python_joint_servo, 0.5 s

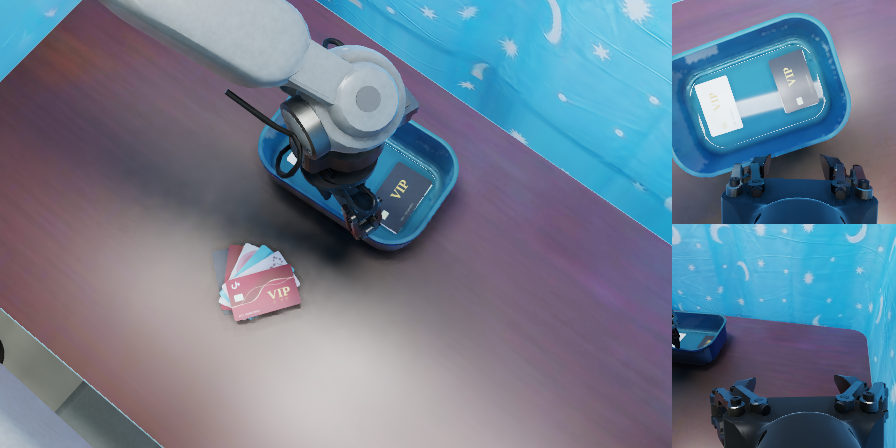R joints 43 -61 -106 137 41 -19 -17, 295 -335 228, 78 22 -59, 27 -96 0, 89. L joints -27 -75 89 -84 -162 31 -58, 431 1 103, 0 0 -100, -24 -97 0, 59. Camera 166 -211 1092, 24 20 -95, 64 -77 0
right.servo_j([0.748, -1.061, -1.847, 2.398, 0.724, -0.335, -0.305])
right.gripper.move(0.089)
left.servo_j([-0.470, -1.313, 1.553, -1.474, -2.829, 0.536, -1.009])
left.gripper.move(0.059)

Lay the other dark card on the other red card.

left.servo_j([-0.372, -1.396, 1.425, -1.181, -2.883, 0.573, -1.102])
